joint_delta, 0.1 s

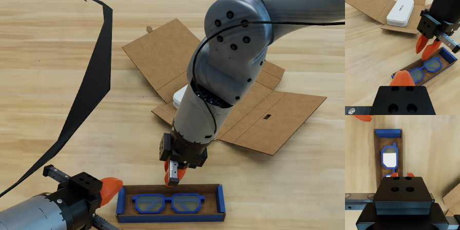R joints 58 127 -98 46 9 -33, 233 40 59, -1 28 -96, 100 5 0, 17. L joints -87 95 -23 -18 46 -43, 186 121 106, 73 -39 -56, -47 -88 0, 0. Camera -62 19 521, 69 4 -72, 4 -100 -1

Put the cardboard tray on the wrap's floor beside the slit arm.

R500509527468500500499
